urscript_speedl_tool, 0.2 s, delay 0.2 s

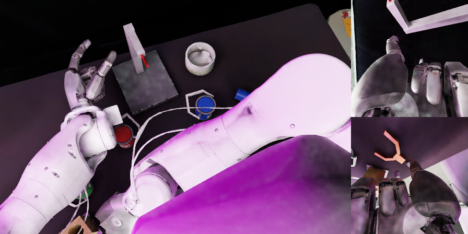R -119 752 -14, -8 100 5, 88 4 47, 36, tips -43 -75 195, -41 -124 200, -24 -81 96, -2 -80 89, 17 -88 80. L -173 605 378, 59 -14 80, -67 47 58, 94, tips -54 48 186, -59 163 191, -24 86 93, -4 87 86, 15 92 76. Camera 795, 0 94 33, 100 0 0

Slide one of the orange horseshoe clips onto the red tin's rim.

speedl(in_tool([0.009, 0.001, 0.034, 0.00, 0.00, 0.00]), a=5) # right
rq_move(161) # right
set_thumb([0.000, 0.000, 0.000]) # right
set_index([0.000, 0.000, 0.000]) # right
set_middle([0.000, 0.000, 0.000]) # right
set_ring([0.000, 0.000, 0.000]) # right
set_little([0.000, 0.000, 0.000]) # right
speedl(in_tool([0.000, 0.000, 0.000, 0.00, 0.00, 0.00]), a=5) # left
rq_move(0) # left
set_thumb([0.000, 0.000, 0.000]) # left
set_index([0.000, 0.000, 0.000]) # left
set_middle([0.000, 0.000, 0.000]) # left
set_ring([0.000, 0.000, 0.000]) # left
set_little([0.000, 0.000, 0.000]) # left
